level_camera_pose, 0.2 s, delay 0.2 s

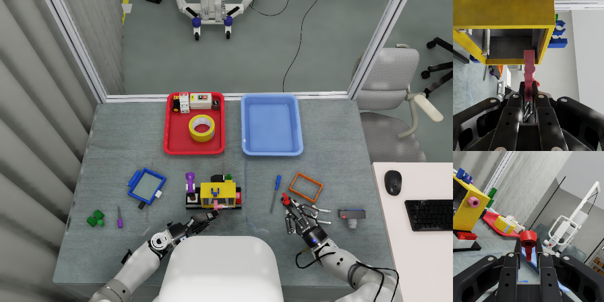R 220 1150 444, -59 -16 79, 72 -56 42, 21. L -38 1167 409, 86 -1 51, -1 -100 -1, 10. Camera 1292, 0 87 49, 100 0 0
R555788361441484579572444542021 L490792352586499551499400499010

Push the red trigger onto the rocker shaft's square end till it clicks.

R538789366424489565537411528000 L490792352586499551499400499000
